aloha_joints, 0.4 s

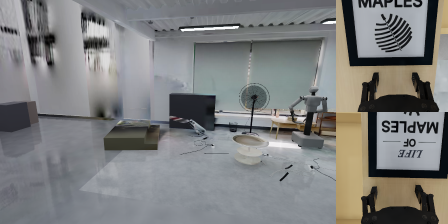R joints 11 19 -49 -75 -35 23 56, 275 -50 29, -3 33 -95, 100 7 -1, 72. L joints -10 39 48 -79 22 19 -53, 285 198 29, 0 -25 -97, -100 -1 0, 62. Camera -4762 2376 1261, 95 21 -22, 22 -98 0
[-0.171, 0.674, 0.832, -1.383, 0.389, 0.328, -0.923, 0.86, 0.197, 0.333, -0.849, -1.301, -0.615, 0.399, 0.972, 1.00]

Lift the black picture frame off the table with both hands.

[-0.131, 0.714, 0.800, -1.407, 0.342, 0.264, -0.906, 0.86, 0.199, 0.335, -0.847, -1.304, -0.615, 0.399, 0.971, 1.00]
